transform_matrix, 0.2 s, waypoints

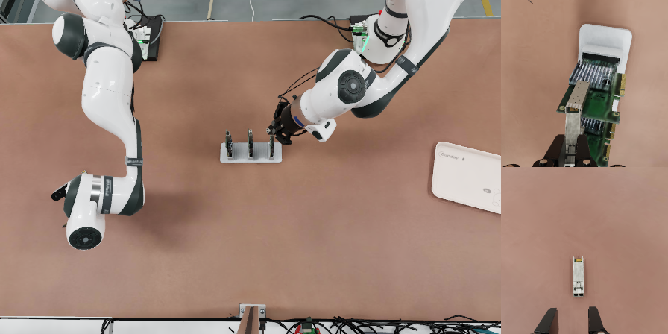R 599 -546 71, -55 -45 -70, -64 77 0, 28. L 444 75 198, -16 -41 -90, 97 8 -21, 13. Camera 862 25 1042, -33 -2 -94, 0 100 -2
right matrix: -0.540 -0.640 -0.547 0.599 -0.453 0.768 -0.452 -0.546 0.709 0.004 -0.705 0.071; gripper: 0.028
left matrix: -0.158 0.975 -0.157 0.444 0.907 0.080 -0.414 0.075 -0.391 -0.208 -0.897 0.198; gripper: 0.013

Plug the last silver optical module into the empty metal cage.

left matrix: -0.146 0.977 -0.153 0.446 0.898 0.067 -0.434 0.073 -0.414 -0.201 -0.888 0.199; gripper: 0.000
